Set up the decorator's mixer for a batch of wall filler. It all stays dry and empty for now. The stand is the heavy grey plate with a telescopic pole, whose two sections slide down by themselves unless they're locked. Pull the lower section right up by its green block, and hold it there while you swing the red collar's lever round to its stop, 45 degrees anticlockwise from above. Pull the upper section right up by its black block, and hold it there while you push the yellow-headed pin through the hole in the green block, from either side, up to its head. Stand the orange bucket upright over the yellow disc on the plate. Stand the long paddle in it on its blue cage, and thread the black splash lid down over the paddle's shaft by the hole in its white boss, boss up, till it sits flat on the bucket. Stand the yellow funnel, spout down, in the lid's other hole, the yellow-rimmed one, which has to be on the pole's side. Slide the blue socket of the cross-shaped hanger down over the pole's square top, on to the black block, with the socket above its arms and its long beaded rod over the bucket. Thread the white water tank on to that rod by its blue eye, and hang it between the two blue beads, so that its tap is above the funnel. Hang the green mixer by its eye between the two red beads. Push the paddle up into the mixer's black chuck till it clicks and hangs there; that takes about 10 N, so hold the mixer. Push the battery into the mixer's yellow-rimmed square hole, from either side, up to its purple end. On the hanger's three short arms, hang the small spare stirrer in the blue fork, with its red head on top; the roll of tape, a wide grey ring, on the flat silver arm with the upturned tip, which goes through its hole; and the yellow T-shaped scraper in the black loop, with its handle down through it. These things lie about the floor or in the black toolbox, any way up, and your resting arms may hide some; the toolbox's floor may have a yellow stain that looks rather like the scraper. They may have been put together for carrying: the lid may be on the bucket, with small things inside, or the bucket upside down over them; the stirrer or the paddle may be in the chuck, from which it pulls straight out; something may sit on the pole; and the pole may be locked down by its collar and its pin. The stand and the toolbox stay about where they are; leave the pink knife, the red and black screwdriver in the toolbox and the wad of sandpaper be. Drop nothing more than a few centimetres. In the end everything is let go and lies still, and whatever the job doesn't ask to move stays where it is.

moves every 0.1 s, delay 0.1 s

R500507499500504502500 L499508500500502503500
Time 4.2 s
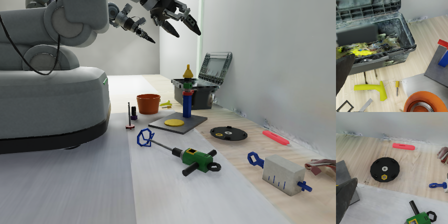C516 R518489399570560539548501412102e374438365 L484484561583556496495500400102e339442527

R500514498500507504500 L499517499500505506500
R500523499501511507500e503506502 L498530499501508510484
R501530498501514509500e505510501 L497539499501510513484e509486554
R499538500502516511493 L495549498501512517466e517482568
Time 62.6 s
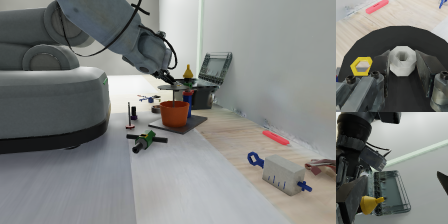C516 R492492468507492599528404491083e435449340 L509530477572548451444499417028e390462568

L500500498
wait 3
L501508500
L501517500
L500523501
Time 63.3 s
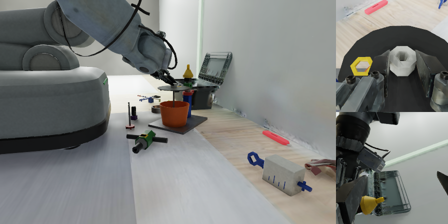C516 R492492468507492599528404491083e435449340 L510532477572548450444499417028e390463568

L500524502
L501524502
L501524502
L501521502
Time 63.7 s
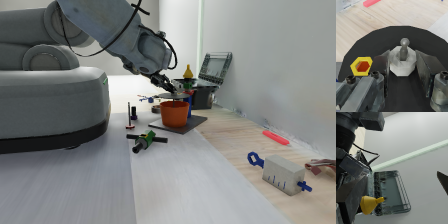C516 R492492468507492599528404491083e435449340 L510541477572548450444499417028e391466565

L501519502
L501515502
L500513502
L500508501
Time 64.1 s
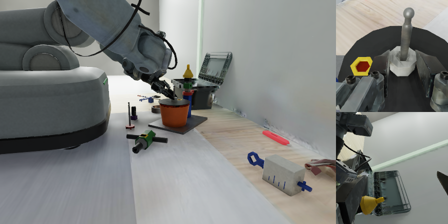C516 R492492468507492599528404491083e435449340 L510548477572548450444499417028e393468562

L500503501
hold
hold
R503500500500501496500 L500500500500501500520
R507501499500502492500 L500500500500501500520
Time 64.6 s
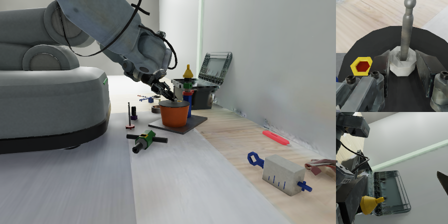C516 R492492468507493599527404491083e435448340 L510549477572548450443499418029e393468562

R513501499500503488500e514498498 L501500502500500500518
R518501499500503484500e520497498 L500502502500500500506
R519503499499503480500 L491496508
R523503499499504478500 L482490514
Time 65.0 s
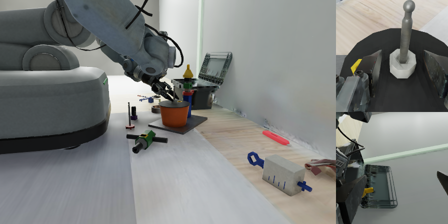C516 R497493467509491599506401490083e439449340 L510548477572548449443499418047e393467563

R525502499500505477500 L475483519501498501500
R528502498500505476500 L473477521
R527503498499505476500e510509508 L481464525499491501500
R528502497499505477500e511509508 L493452530499484500500
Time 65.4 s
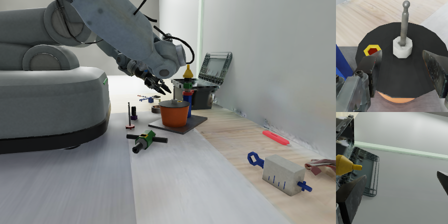C516 R506494467512488599472404492083e441453343 L501541486573549453446499416047e386459570

R522502499499504480500 L503442527498481500500
R520502499500504482500 L509441528498481501500e472485497
R516501499500503486500 L519442526498481500500e478498487
R513501499500502490500 L527446526498480500500
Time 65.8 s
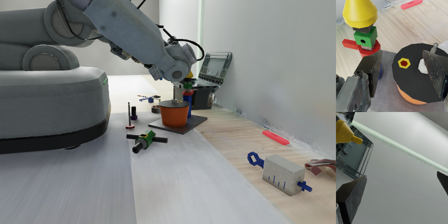C516 R514495466513486598446416495083e444456346 L503520498583550473470498405047e376452572

R507499499500501495500 L528460519498484499500
R504499499 L527471514499488499500
L516487509500493500500
L507493503
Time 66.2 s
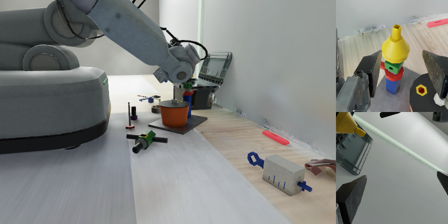C516 R516495466514485598440420496083e445457347 L513507505586549490491496401047e375457565

L500500502
L500501502
L500501502
L500501502
L500501502
L500501502
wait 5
L511506499501496499500
L523512497502493498500
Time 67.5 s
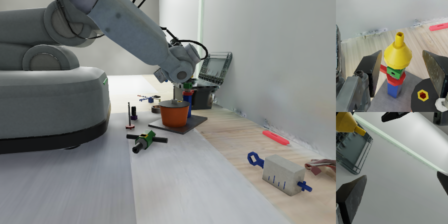C516 R516495466514485598440420496083e445457347 L515506506587549492493496400047e376460563

L527516494501495499489
L527517496501497499489
L521512499501499499491
L514509498
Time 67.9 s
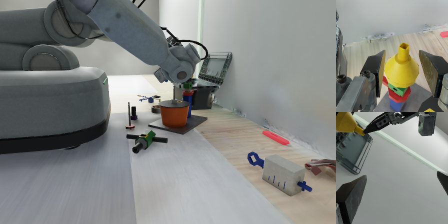C516 R516495466514485598440420496083e445457347 L525511505588547499500499400038e382469554

L507504498499501500464
L502502497499501500464
L500500498500500500476e498501496
L500499499500500500487e498501496
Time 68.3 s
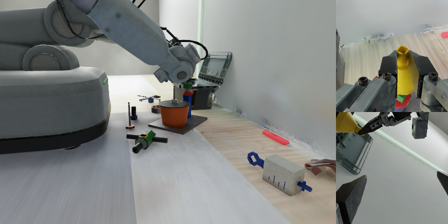C516 R516495466514485598440420496083e445457347 L527513505588547499500498400014e384470553

L500500499499500500487
L500500499500500500487
hold
hold
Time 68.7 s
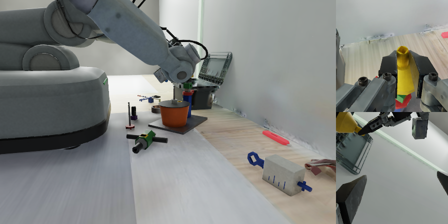C516 R516495466514485598440420496083e445457347 L527513505588547499500498400014e384471552

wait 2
L500488499
L500476499
L500465498496500499490
L500463498493501498490
L499474498486501498490
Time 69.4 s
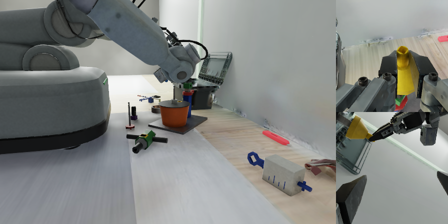C516 R516495466514485598440420496083e445457347 L527504505588548498500495400014e383470553

L498486497480500498490
L496492499478499497490
L495493498476500497490
L495496498475500498490
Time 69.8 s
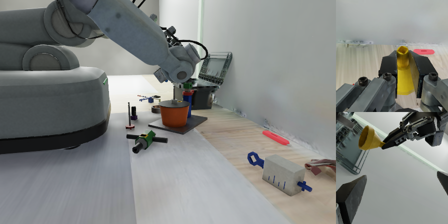C516 R516495466514485598440420496083e445457347 L527498502589541483498465406014e378467554

L496497500476500498490
L495498499476500498490
L495499500476500498490
L495499499475500498490e486500485
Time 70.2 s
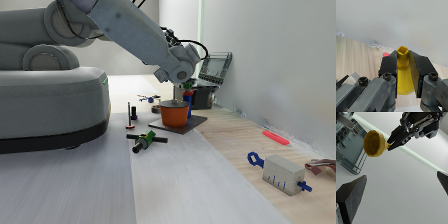C516 R516495466514485598440420496083e445457347 L525496500590529468496433425014e372464553

L495499499475499498490e488503481
L494501498475499498490
L494501498475500498490
L495501498477500498490
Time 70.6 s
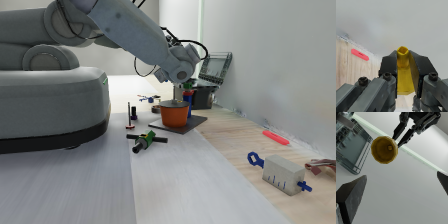C516 R516495466514485598440420496083e445457347 L523494499591512460492411456014e368465547

L496501498478500499490
L496501497480500499490
L497500498482500499490
L498500498486500499490
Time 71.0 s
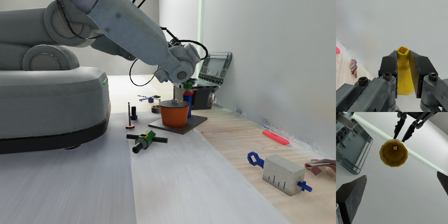C516 R516495466514485598440420496083e445457347 L521494498591497458490402486014e368467542

L498500497490500499490e501505487
L499500497494500499490e500503491
hold
hold
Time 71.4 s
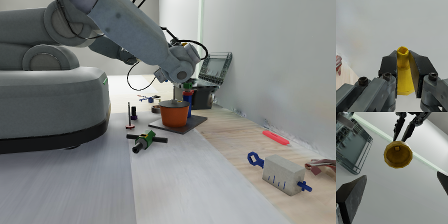C516 R516495466514485598440420496083e445457347 L521494497591491459489401498014e368469539

hold
L500498500
hold
hold
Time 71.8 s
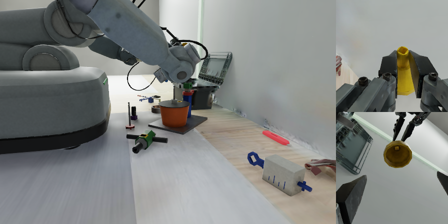C516 R516495466514485598440420496083e446457348 L521494497591491459489401498014e368469539

hold
R502498513498498500500
R504496525496495501500
R505491537495493500500
R506491542494492500500
R504491539497494500494
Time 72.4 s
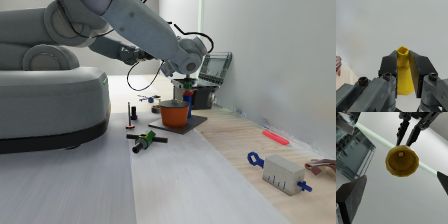C516 R519494476508492599442419498083e450459350 L521494497591491459489401498014e368469539

R503493534499497499494
R499498524499498500494
R498498517
R499500508500500500460
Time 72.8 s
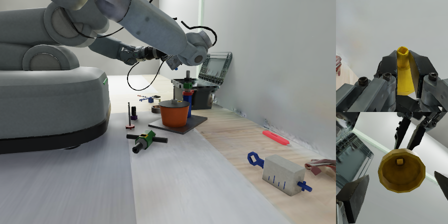C516 R520492488503494600441419497078e455463356 L521494497591491459489401498014e368469539

R498501504500500500460
R499501501500500500460
R499501501500500500460
R499501501500500500460
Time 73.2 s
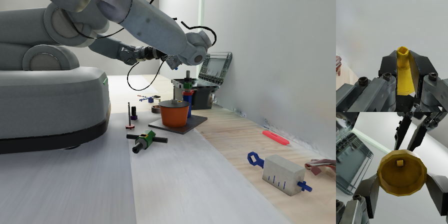C516 R520492490504494600441419497052e456464357 L521494497591491459489401498014e368469539

R499501501500499500460
hold
hold
hold
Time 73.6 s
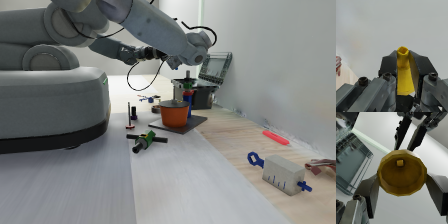C516 R520492490503494600441419497052e456464357 L521494497591491460489401498014e368469539

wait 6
L500500500500500500525
L500500500500500500525
L500500500500500500521
R502499498 L500501500500500500506
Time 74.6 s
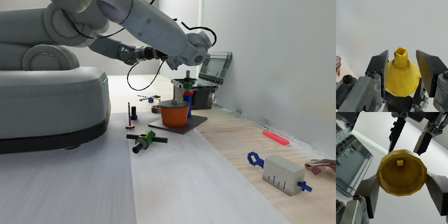C516 R519492490502494600441419497052e456464357 L521493497591490459489401498034e368468539

R502499498
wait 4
L490501505
L479502510
L469504516
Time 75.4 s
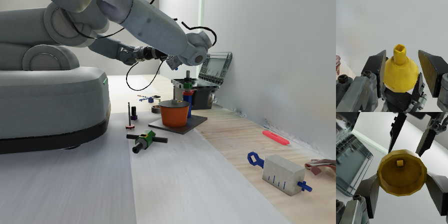C516 R519492490503494600441419497052e456464357 L518494498591490459488401499037e366467540

L465504519
R499504501496501500490 L472508518505504498500
R498509501491501499490 L480511517510507496500
R496513501486500498490 L491515518514511493500
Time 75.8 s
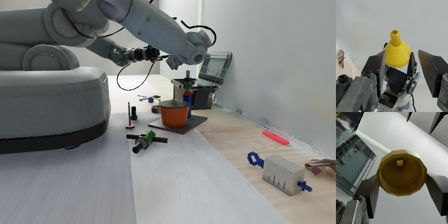C516 R520494490504499600441419501052e456463356 L506496503589490455486401495037e361460546

R496516501482500497490 L498517515516514491500
R495519502479500496490 L504520517517514490500e533507528
R494521503476500496490 L504521515517515490500e536507526
R493523503474500496490 L507521516518515490500
